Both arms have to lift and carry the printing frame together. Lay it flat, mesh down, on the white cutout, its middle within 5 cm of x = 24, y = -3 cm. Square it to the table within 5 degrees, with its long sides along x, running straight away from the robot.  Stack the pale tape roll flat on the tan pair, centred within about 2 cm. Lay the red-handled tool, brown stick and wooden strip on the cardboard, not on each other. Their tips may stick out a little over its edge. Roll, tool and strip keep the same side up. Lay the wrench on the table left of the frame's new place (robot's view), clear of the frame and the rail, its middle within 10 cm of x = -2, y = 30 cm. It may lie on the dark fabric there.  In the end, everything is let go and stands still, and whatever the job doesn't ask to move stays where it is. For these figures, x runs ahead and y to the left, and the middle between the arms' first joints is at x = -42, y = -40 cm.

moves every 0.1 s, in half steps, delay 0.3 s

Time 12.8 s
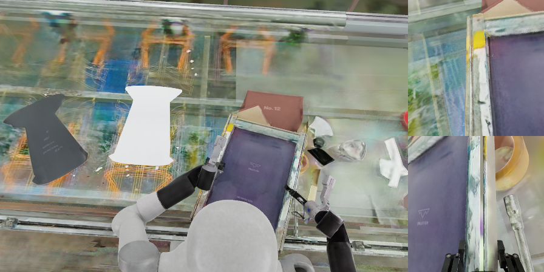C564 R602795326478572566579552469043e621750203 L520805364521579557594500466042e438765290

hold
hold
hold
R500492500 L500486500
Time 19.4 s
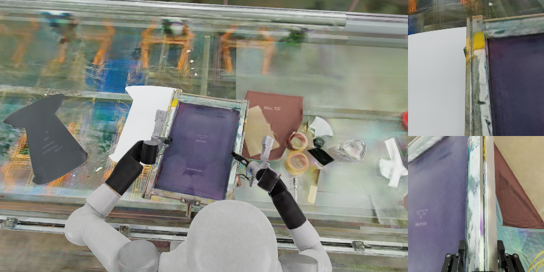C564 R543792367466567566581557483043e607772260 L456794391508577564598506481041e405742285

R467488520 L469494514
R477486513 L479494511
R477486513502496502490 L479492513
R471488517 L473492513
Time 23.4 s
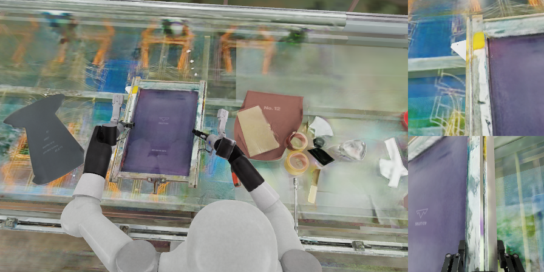C564 R498795397457567561581558493043e574761294 L408796411500577564600506492041e405733291

R469494518502496502490 L471504513
R469494520 L471504513502498500490
R473494517 L473502513
R475496513e489476517 L477504511
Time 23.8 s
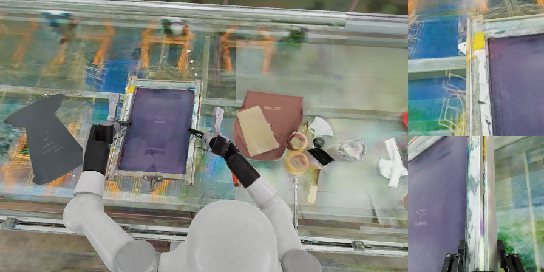C564 R493797400457567560581558494043e571757297 L404798413500576564600506493041e407733293

R477498511e493476516 L479506511
R481496513 L481506511
R481496513 L483504511
R481496511 L482504509
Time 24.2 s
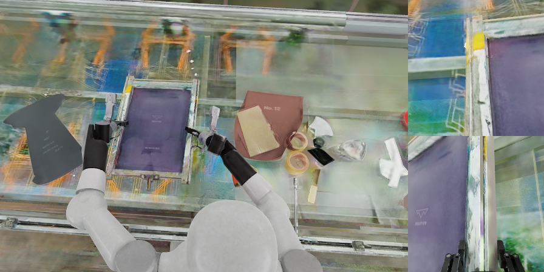C564 R489799402456567560581558494043e567754300 L400800415500576564600506493041e409733296

R482496509 L484504509
R482494509 L486502507
R484494507 L486500507
R484492507e497482510 L486500507
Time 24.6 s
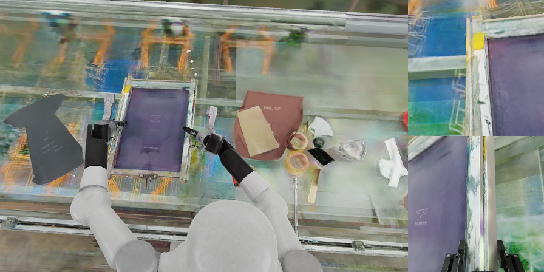C564 R487801404456567560582558495043e564751301 L397803416500576565600506493041e412733299

R486492507e499482512 L488500507
R489490511 L490500506
R488492509 L490498506
R486492507 L488500505
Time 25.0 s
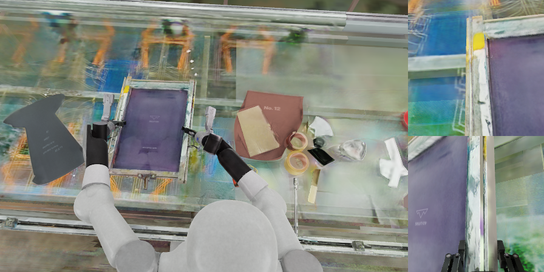C564 R485803404456567560581558494043e562750302 L396804417500576564600506493041e415733301

R488492507 L488500507
R486492507 L488500507
R486492507 L488500505
R486492507 L488498505
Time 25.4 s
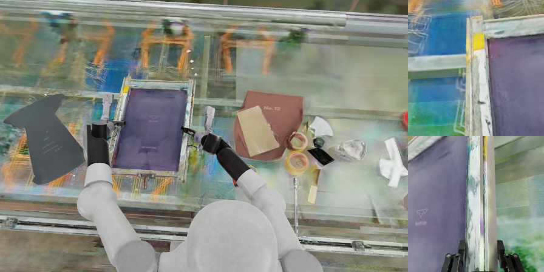C564 R484804405456567560581558495043e561748303 L395805417500576565600506493041e417733303

R486492507e496484508 L488500505
R488492507e496484508 L490500506
R488490509 L490498506
R488488507 L490496504e519496511
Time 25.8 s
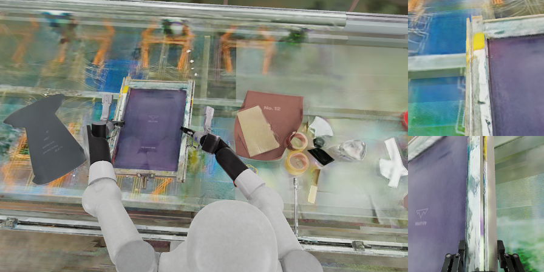C564 R483805405456567560581558494043e559747303 L393807418500576565600506493041e421733305

R490488504 L492496502
R492488504 L494494504
R492486502 L494494504
R492486502 L494494504
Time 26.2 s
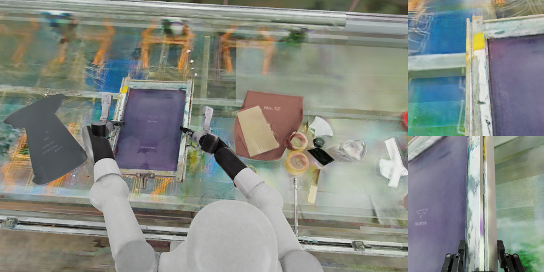C564 R482806406456567560582558495043e558745303 L393807418500576565600506494041e427732309

R492488502 L494496504
R492490502 L494498502
R492492502 L494500500
R494492500 L496502500
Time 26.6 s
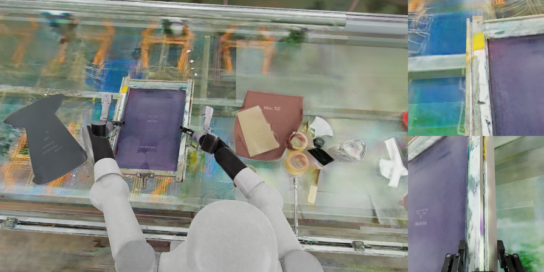C564 R482805406457567560581558495043e558745304 L393807419500576565600506494041e427732309

R494494500 L496502500
R496496500
R496496500
R498496500
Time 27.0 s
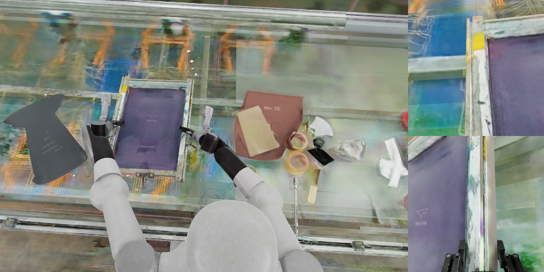C564 R482805406456567560581558495043e557745304 L392806419499576566600506494041e427732309

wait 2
R500500500502500500514 L500502502500500500522
R500500500500500500512 L500502502500500500522
R502504498500500500511 L502502500498500498520
R508510500 L504504498498500498506
R508510500 L502502500
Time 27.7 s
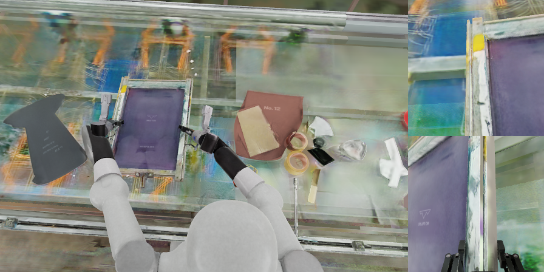C564 R481803407455565561581559496048e558745304 L392806419498575566600507494050e427732309

R506508500
R504504500
hold
hold
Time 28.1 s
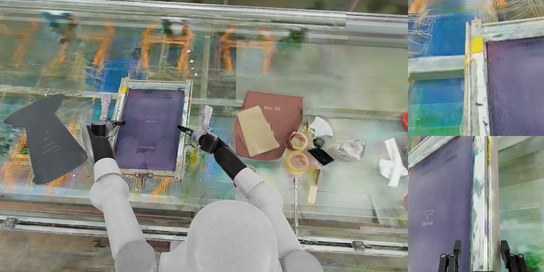C564 R481804406455565561580559496055e558745304 L392807419499576565600507494063e427732309

R504504500 L502488500
R504504500 L502476500
R506504498 L498466502
R508504498 L496468498e438498463
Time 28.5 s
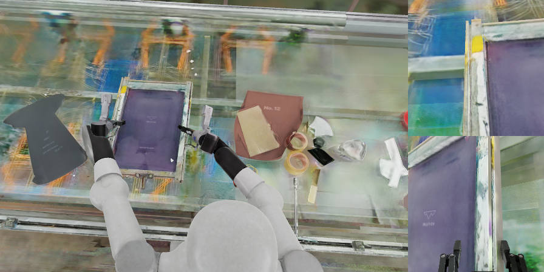C564 R481804407455565561581559496056e558745304 L392806419499576565600507494063e426732308

R510504500 L498472494
R510506500 L500470498
R510506500 L498470498
R510506500 L498470500
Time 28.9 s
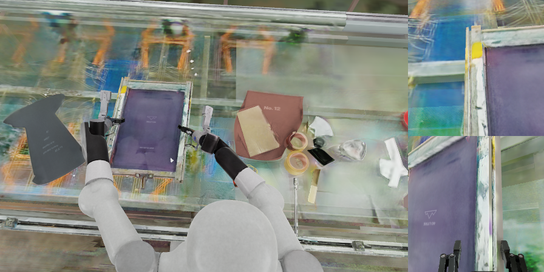C564 R481803406455565561580559497056e559746304 L393801419499576565600507494063e418731304

R508506500e508492506 L498476502
R510498500e514490507 L498486502
R516486503 L498494500
R516484503 L498498500
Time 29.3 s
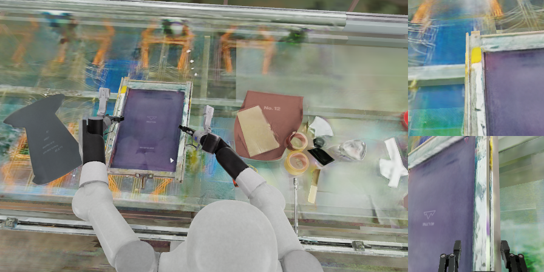C564 R482804406455565561580560496056e560746304 L393796419499576565600507494063e414729302

R514486501
R514486501
R512488501
R512490501
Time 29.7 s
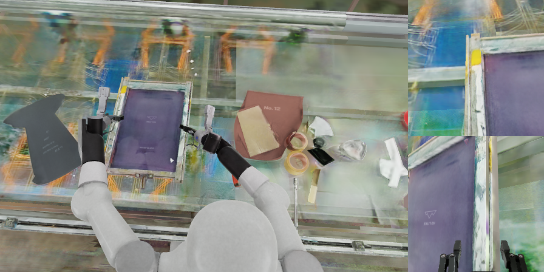C564 R484801406455565561581559496056e563745305 L393794419499576565600507494063e414729301

R510492502
R510492502
R508494502
R508494502
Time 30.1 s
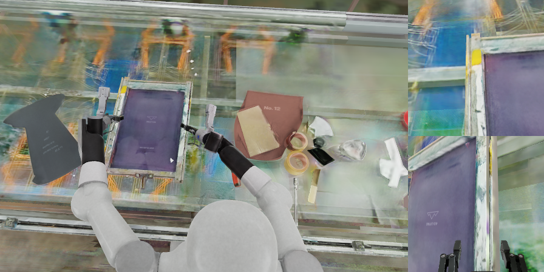C564 R485799406455565561581559496056e566745305 L393794419499576565600507494063e414729301

R510494502e510488507
R510494502e512486507
R512494503
R508494502
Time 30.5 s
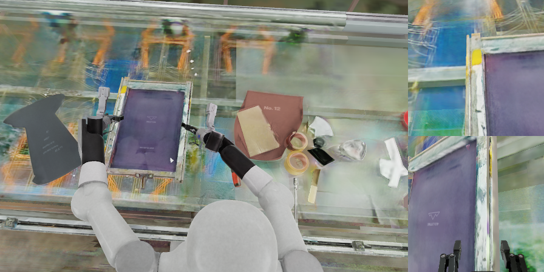C564 R486797406455565561580560496056e567744305 L393795419499576565600507494063e414729301

R510494502
R510494502
R510494502
R508494502
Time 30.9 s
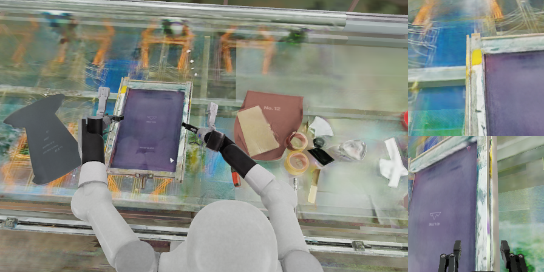C564 R487796406455565561580559496056e569743306 L393795419499576565600507494063e414729301

R508496502
R506500502
R504502502
R504502502
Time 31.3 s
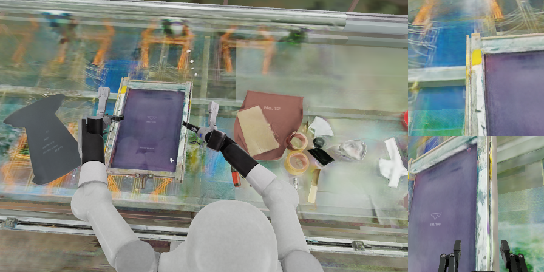C564 R488794406455565561581559496056e570743306 L393794419499576565600507494063e414729301

R504502502
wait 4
R504498498500500498500e502498502
R512496493500498496500e512496501
R521494487500496492500e528496501
R535494480499494488500e542494500
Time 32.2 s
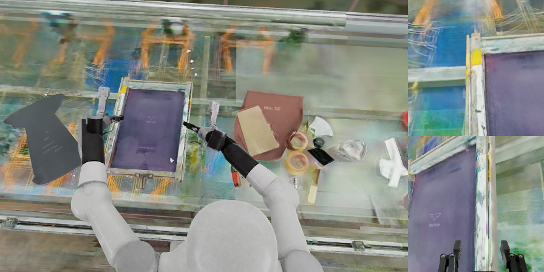C564 R488794406455565561581559496056e571742306 L393794419499576565600507494063e414729301

R545494470499494484500e554490499
R558496459499492480500e566488497
R565498445499490478500e576486492
R575504434499490474500e582484488
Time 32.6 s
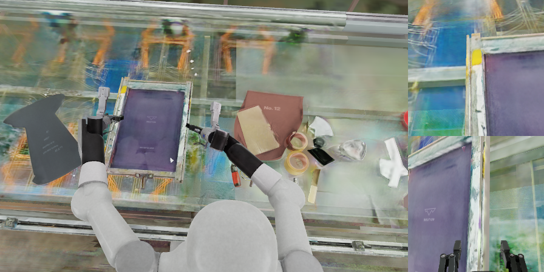C564 R493793402458569559584553498056e577741306 L393794419499576565600507494063e414729301

R580510422497488472500e583480482
R586512410495488472500e585478478
R591514403495488470500e583476472
R591514397493488470500e579476468
